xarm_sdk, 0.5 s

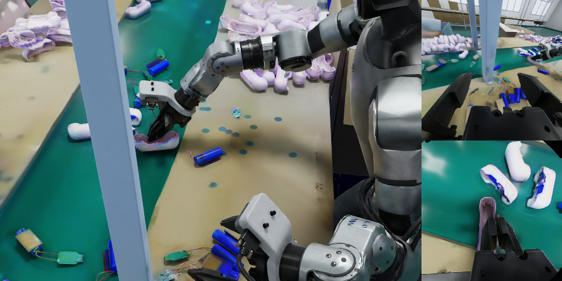R 422 -125 12, 61 19 -76, 29 -96 -1, 2. L 218 289 168, 90 -33 -27, -32 -94 9, 82. Camera 127 783 721, 15 -78 -60, -98 -19 0
right.set_servo_cartesian([422.5, -125.0, 12.3, -179.1, -40.1, 16.0])
right.set_gripper_position(22)
left.set_servo_cartesian([217.7, 288.6, 167.7, 162.1, -73.8, -1.7])
left.set_gripper_position(850)

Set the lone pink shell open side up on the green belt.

right.set_servo_cartesian([430.9, -120.5, 11.6, -180.7, -41.5, 18.1])
right.set_gripper_position(0)
left.set_servo_cartesian([217.7, 288.7, 167.7, 162.2, -73.8, -1.7])
